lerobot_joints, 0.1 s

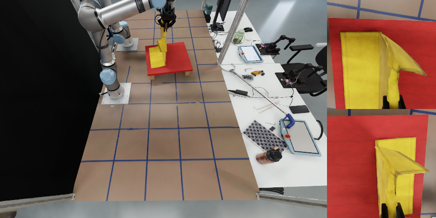R joints 102 -84 71 -72 -79 -264, 464 -93 424, -13 14 -98, -99 -9 12, 12. L joints -97 -84 -85 -97 81 -107, 435 142 423, 2 -14 -99, 99 16 0, 12. Camera 468 -1109 985, -3 50 -87, 100 0 -3
{"right_j1.pos": 101.5, "right_j2.pos": -83.7, "right_j3.pos": 70.8, "right_j4.pos": -72.0, "right_j5.pos": -79.4, "right_j6.pos": -263.8, "right_grip.pos": 13, "left_j1.pos": -97.4, "left_j2.pos": -84.5, "left_j3.pos": -85.3, "left_j4.pos": -97.4, "left_j5.pos": 81.1, "left_j6.pos": -107.2, "left_grip.pos": 13}

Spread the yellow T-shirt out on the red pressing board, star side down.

{"right_j1.pos": 102.1, "right_j2.pos": -75.1, "right_j3.pos": 68.2, "right_j4.pos": -75.9, "right_j5.pos": -79.5, "right_j6.pos": -262.7, "right_grip.pos": 0, "left_j1.pos": -95.2, "left_j2.pos": -89.9, "left_j3.pos": -88.1, "left_j4.pos": -89.3, "left_j5.pos": 81.6, "left_j6.pos": -105.7, "left_grip.pos": 0}
